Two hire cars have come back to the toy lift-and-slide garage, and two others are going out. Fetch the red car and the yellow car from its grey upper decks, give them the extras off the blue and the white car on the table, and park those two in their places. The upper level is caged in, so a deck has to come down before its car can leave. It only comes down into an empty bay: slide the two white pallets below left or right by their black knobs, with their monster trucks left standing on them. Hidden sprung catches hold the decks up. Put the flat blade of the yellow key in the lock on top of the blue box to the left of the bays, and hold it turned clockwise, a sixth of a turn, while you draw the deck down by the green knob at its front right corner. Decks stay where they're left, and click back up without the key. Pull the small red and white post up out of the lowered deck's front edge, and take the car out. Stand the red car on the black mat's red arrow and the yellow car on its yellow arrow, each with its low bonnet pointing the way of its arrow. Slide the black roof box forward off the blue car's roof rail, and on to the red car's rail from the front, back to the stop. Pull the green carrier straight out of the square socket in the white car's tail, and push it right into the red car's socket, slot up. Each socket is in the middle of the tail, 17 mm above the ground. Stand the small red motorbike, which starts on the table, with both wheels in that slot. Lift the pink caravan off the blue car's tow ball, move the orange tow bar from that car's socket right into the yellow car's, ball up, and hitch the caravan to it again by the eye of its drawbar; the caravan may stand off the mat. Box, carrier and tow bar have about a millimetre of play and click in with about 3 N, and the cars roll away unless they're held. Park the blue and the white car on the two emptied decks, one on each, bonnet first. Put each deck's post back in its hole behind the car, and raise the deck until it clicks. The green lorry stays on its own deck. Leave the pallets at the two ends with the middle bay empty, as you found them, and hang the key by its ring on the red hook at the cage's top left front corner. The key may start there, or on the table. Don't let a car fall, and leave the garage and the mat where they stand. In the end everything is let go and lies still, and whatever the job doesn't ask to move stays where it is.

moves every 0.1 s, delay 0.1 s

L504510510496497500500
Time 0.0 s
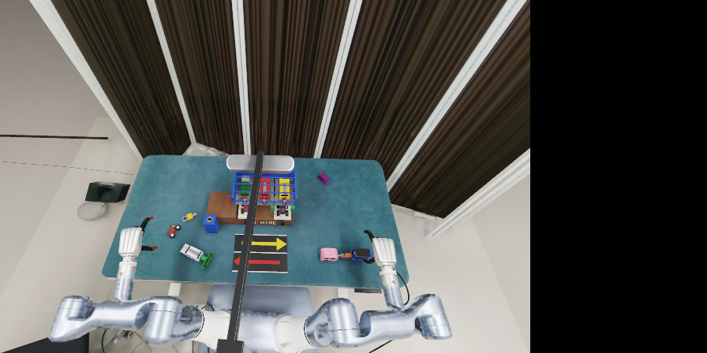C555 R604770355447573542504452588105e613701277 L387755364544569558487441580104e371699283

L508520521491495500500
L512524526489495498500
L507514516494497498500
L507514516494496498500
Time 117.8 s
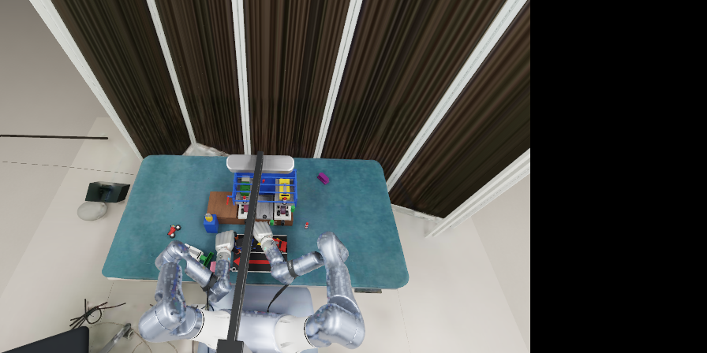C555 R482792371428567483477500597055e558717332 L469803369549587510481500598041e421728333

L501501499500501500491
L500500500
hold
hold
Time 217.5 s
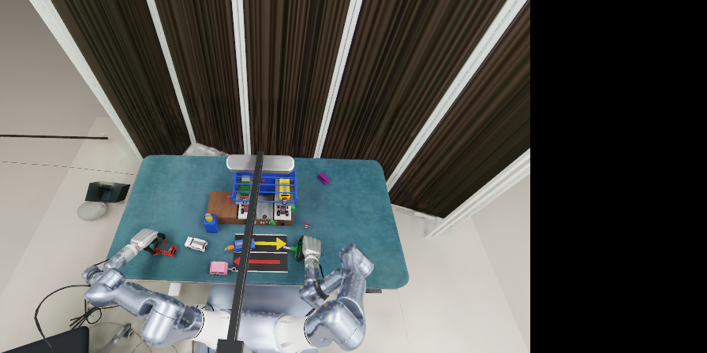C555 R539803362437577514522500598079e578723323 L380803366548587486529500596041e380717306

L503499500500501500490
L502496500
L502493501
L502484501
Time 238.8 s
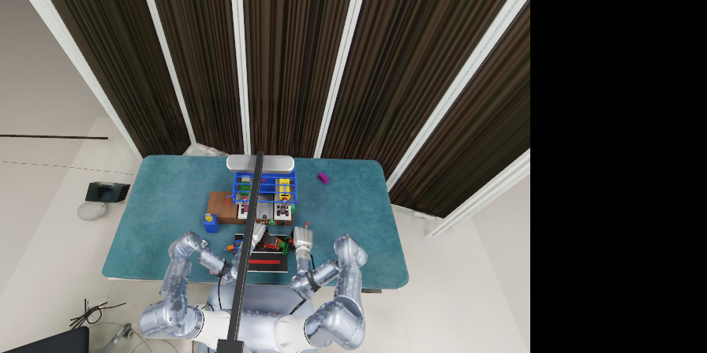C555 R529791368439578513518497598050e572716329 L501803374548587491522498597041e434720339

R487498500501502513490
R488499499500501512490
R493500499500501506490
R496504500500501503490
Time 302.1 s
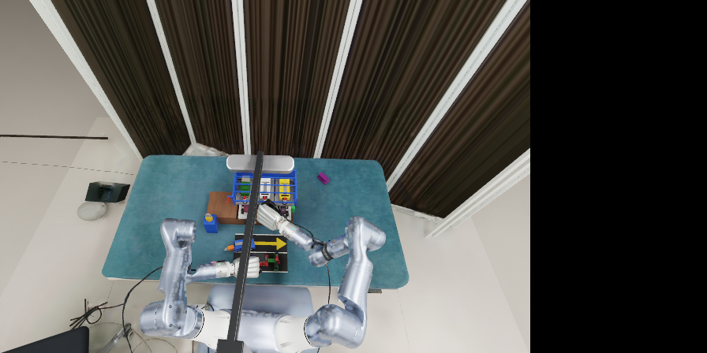C555 R507754391518579559404500529022e575683331 L482795340502597522600498499053e433700343

R502501501 L472479508495490496500
R502501501 L474480514495487497500
R502501501 L480485514497489498500
R500492495 L481486517498488498475
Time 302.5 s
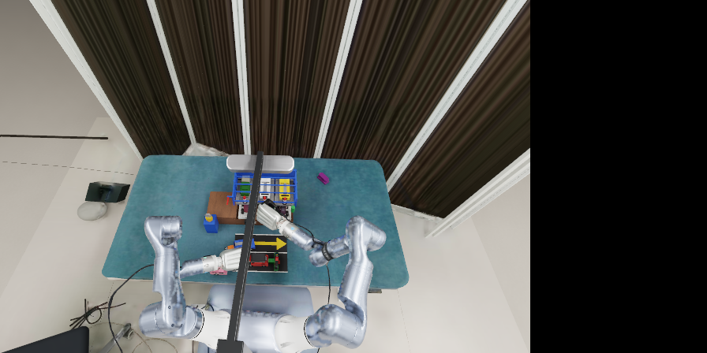C555 R507753391517579559404500528027e575682331 L471787344504599515599494514053e424693343

R499483490 L479484520497485498475
R497484492 L484487517498489499491
R500496489499498500500 L484488517498489499500
R503506483498496500500 L481486522497485499500
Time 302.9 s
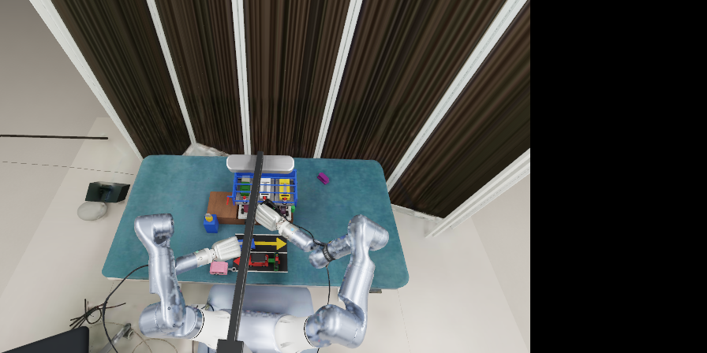C555 R506748387517579559404499528027e576679330 L465781351504599511595492531032e419687341

R504507487498498500500 L485489519499488499500
R508519494497498500500 L489490515499491499500
R510530497497496500500 L489489516498489498500
R514540497497495499500 L486487521499488499500
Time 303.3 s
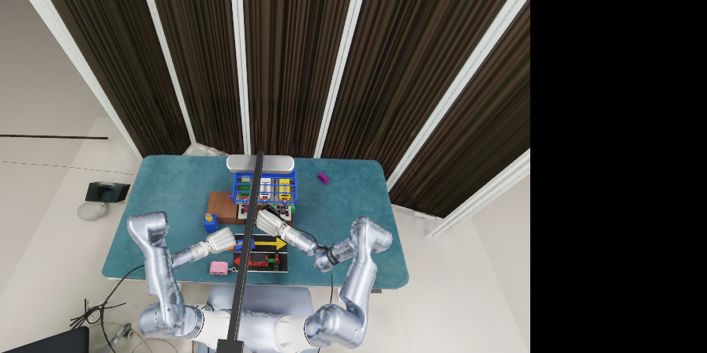C555 R507753383512580558403499522027e578680329 L459777359504600508588492547032e417682340

R509526498498497499500 L492493512499493500500
R511524501498498499500 L492493512500493500500
R513529502498496500500 L490491515499490499500
R518538503498496499500 L487488520499488498500
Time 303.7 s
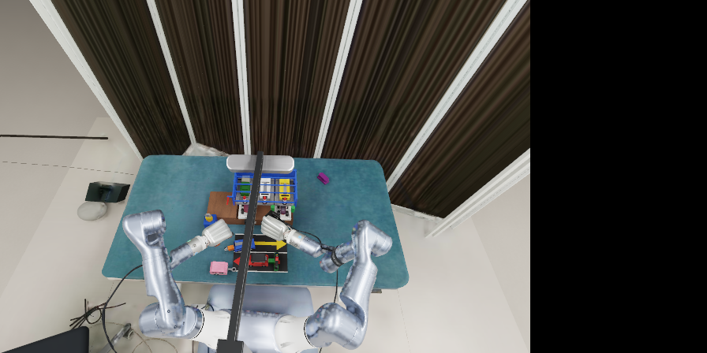C555 R511764382508583556401499516027e580688329 L455773365504600507581492559032e417677338

R512524503 L493492512499493499500
R511522507498496500500 L492493512499492500500
R513527511496494501500 L490491516498489499500
R519533514498494498500 L487489520499488499500
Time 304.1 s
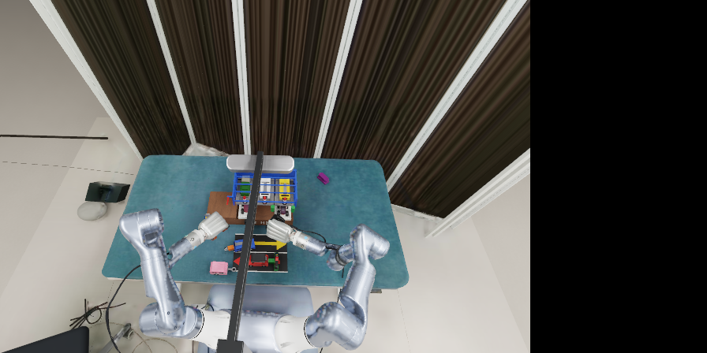C555 R515775383504585552401498510027e581695329 L451770371505600506571493570032e417672337

R513531516499495498500 L485489522498486499500
R509531517499496499500 L483489525498483499500
R505525515 L482489527498481499500
R502520511 L484491525497481499500
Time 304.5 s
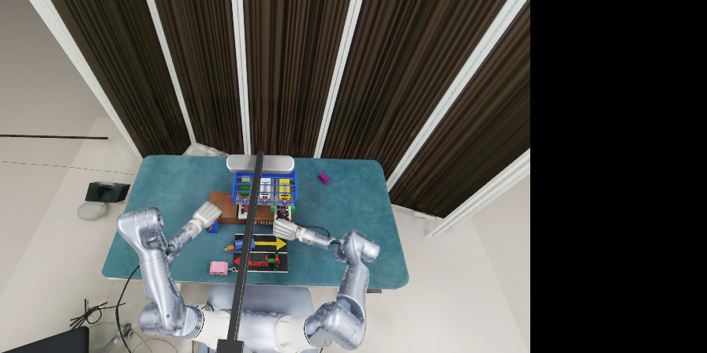C555 R520787389501587549400500503027e577706330 L444765381505600504554494584032e419666334

R500512506 L485495523498482500500
R501507503 L486498522498482500500
R501503501500501500475 L490509517498482500500
R500502500500501500475 L494515512498484501500
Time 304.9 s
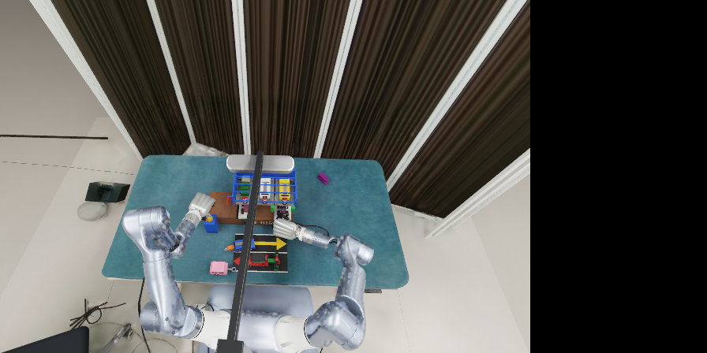C555 R521791391501586550400500503021e575711329 L437764390504600502529496595032e426662333

R501502500500501500495 L497514506498489501500
R501502500500500500494 L499511504499492501500
R501502500500500500494 L499511503500493501500
L501510502500495501500
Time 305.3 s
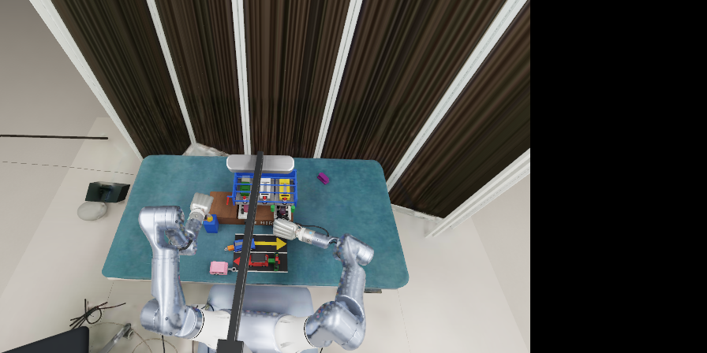C555 R520791391501586550400500503016e575712329 L436770393502600501514499599032e433666336

L500508502500496501500
L501507502499496501500
L500507502499496501500
L501507501500496500500
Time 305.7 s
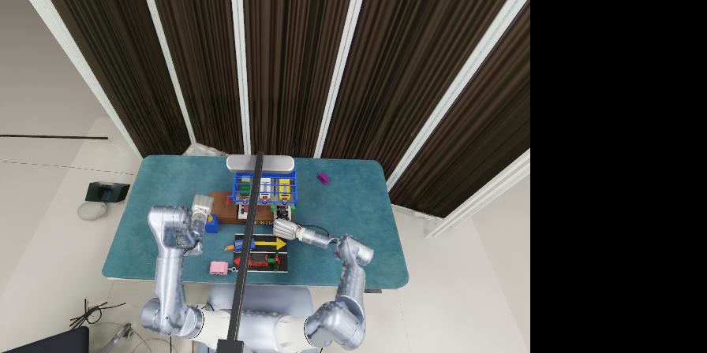C555 R520791391501586551400499503016e575712329 L435773394501600500508500600032e437669338

L500507500500496501500
L501503501
L502500501
hold
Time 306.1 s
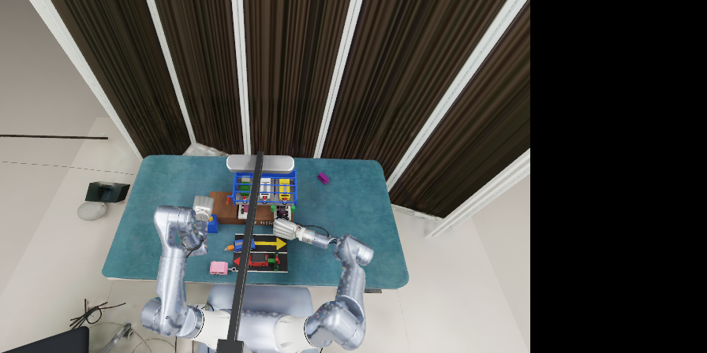C555 R520791391501586551400499503016e575712329 L435775394500600500503500600032e440671339

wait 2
R496500500
R491500499
R477500499
R469500500
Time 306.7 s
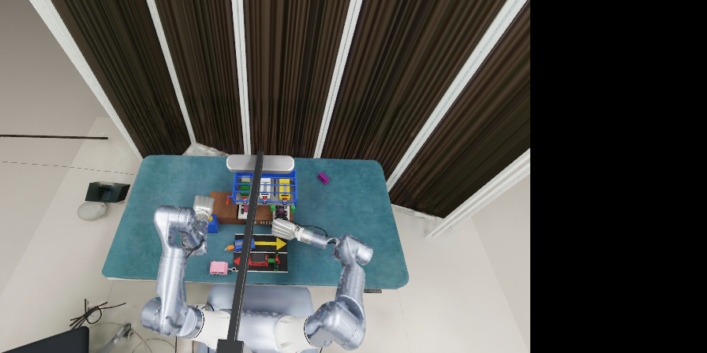C555 R518791392501586551400500504016e574712330 L436775394500600500503500600032e440671339

R474500499
R479500499
R480500500
R481500499
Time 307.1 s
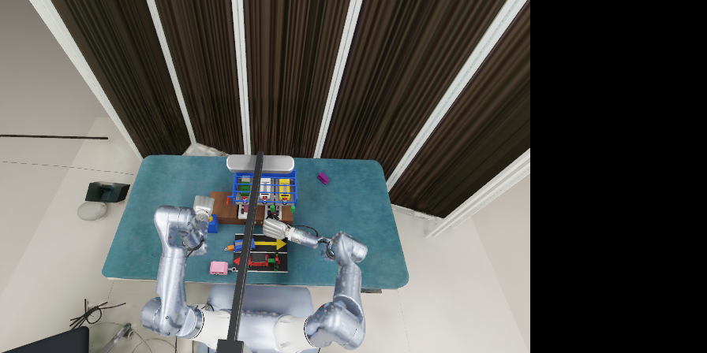C555 R508791392502586551400500503016e570711331 L436775394500600500503500600032e440671339

R485500500
R488500500
R491500500
R492500500
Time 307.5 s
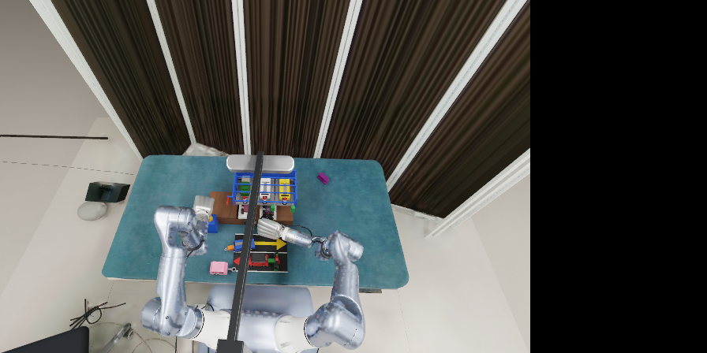C555 R503791392501586551400500503016e567711332 L436775394500600500503500600032e440671339

R492500500
R491500500
R493500500
R495500500
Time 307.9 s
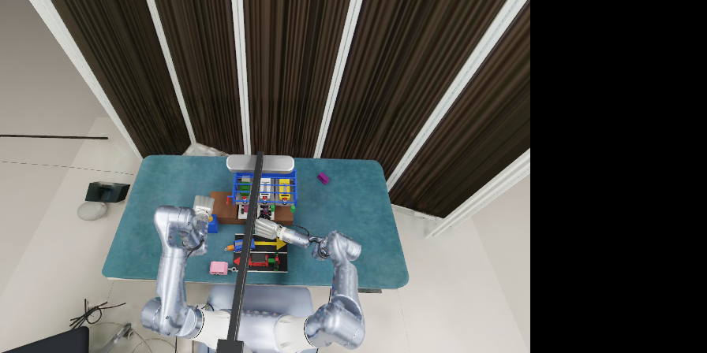C555 R500791392501586551400500503016e566712333 L436775394500600500503500600032e440671339

R496500500
R497500500
R498500500
R498500500
R498500500
R498500500
R498500500
R498500500
R498500500
R498500500
R498500500
R498500500
R498500500
R498500500
R498500500499500500520 L500512500
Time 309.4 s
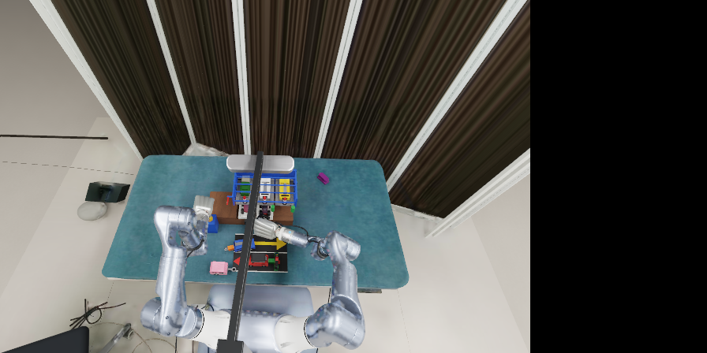C555 R499791392501586550400500503016e565712333 L436775394500600500503500600032e440672339

R498500500499500500520 L500521500
R498500500500500500509 L499520498
R498498500 L499512499
R498498500 L499509500
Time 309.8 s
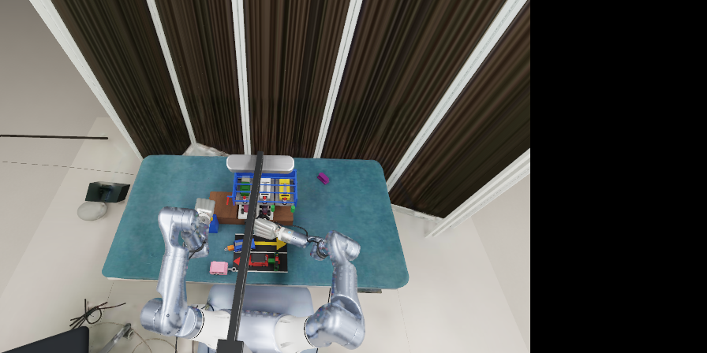C555 R499791392502587550400500503025e565712333 L436781394499600500503500600032e441677341

R499494498 L500508499
R499491496 L500505500
R500489497 L500502500500500499469
R500489498 L499501499499500499469
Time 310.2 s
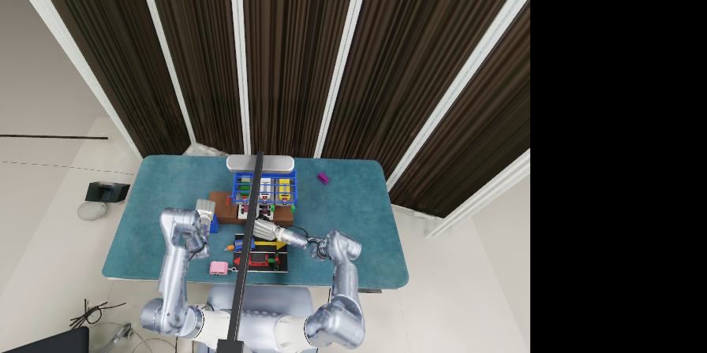C555 R499790390502587550400500503025e566710333 L436784394500600500504500600022e441680341

R499490498 L499501499499500500492
R499490498 L499501499500500500492
R499490498 L499501500500500500492
R499490498
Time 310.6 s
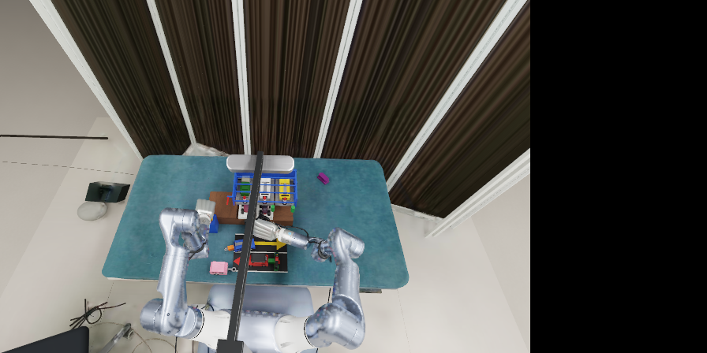C555 R499787389502587550400500503025e567707333 L436784394500600500504500600012e440680341

R499493499
R499495501
R499497502
R499497502
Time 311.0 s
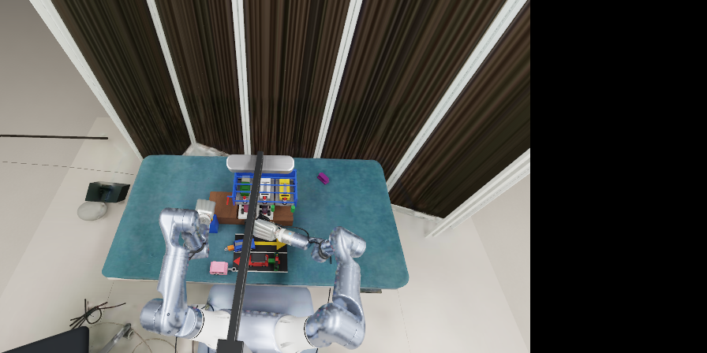C555 R499786388502587550400500503025e568706333 L436784394500600500504500600012e440680341

R499497501
R499497501
R499497501
R499497501
R499497501
R499497502
R499498501
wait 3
R505486495500499499508 L499500499500505500492
R509473489499499498508 L499500499500510500492
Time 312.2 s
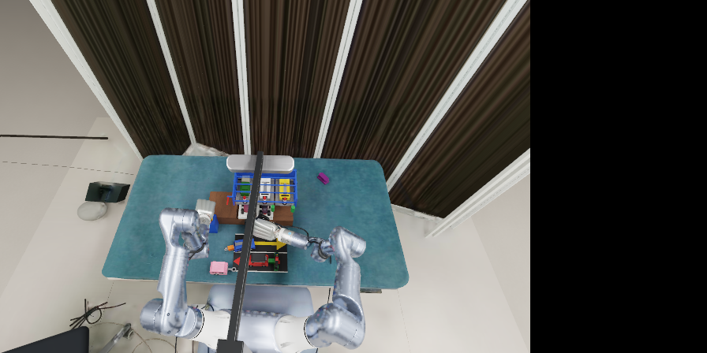C555 R499784388502587550400500503026e569704334 L436784394500600500505500600012e440680342

R512467487499499498505 L499501499500512500492
R508479490 L499501499499507500492
R513481494 L498501499499507500492
R520478494499499500500 L498501500500510500492
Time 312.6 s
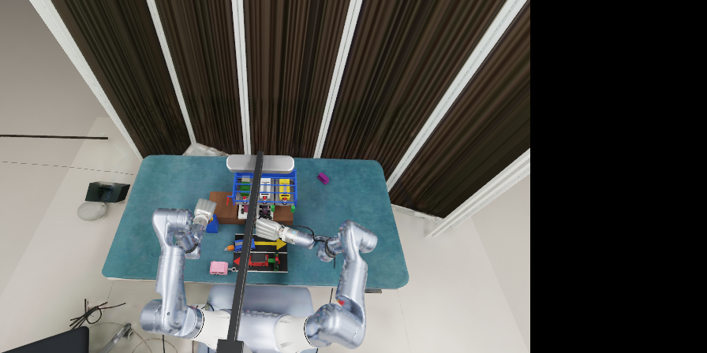C555 R502774384502587549400502502029e573692333 L436784394500600500518500598012e435680342

R525472495 L498501499500512500492
R518482496 L498500499500508500492
R519484497500499500500 L498501500500508501492
R525481497 L499501500500510501492
